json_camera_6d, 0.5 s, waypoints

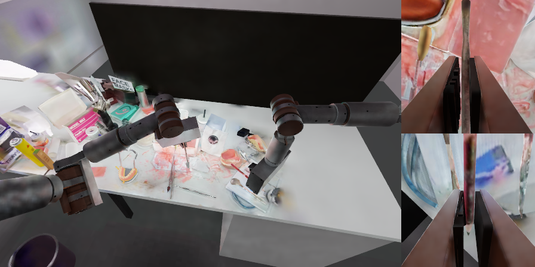R 201 175 649, -1 68 74, 72 -50 48, 7. L -66 40 747, 10 41 91, 96 -27 1, 6. Base. Head 0 47. Camera 666, 0 -68 -73
{"right": {"position": [0.201, 0.175, 0.649], "rotation": [-0.695, -0.535, 0.481, 0.719, -0.505, 0.477], "gripper": 0.007}, "left": {"position": [-0.066, 0.040, 0.747], "rotation": [-0.246, -0.871, 0.425, 0.964, -0.265, 0.015], "gripper": 0.006}, "base": [0.000, 0.000, 0.000], "head": [0.000, 0.821]}

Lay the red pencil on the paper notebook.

{"right": {"position": [0.237, 0.198, 0.683], "rotation": [-0.799, -0.445, 0.405, 0.602, -0.584, 0.545], "gripper": 0.000}, "left": {"position": [0.021, 0.072, 0.759], "rotation": [-0.363, -0.846, 0.389, 0.931, -0.319, 0.175], "gripper": 0.000}, "base": [0.000, 0.000, -0.006], "head": [0.000, 0.819]}
